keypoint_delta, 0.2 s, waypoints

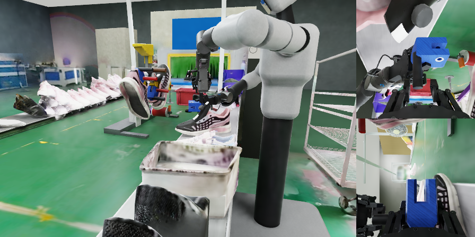R 98 227 1153, -68 7 -73, 2 100 8, 44. L 108 146 1095, 3 80 59, -100 0 6, 32. Camera 328, 0 25 97, 100 -1 0

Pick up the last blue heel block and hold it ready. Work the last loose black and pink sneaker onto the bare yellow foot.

R500500500501543504499456496 L503523515499502501508500500
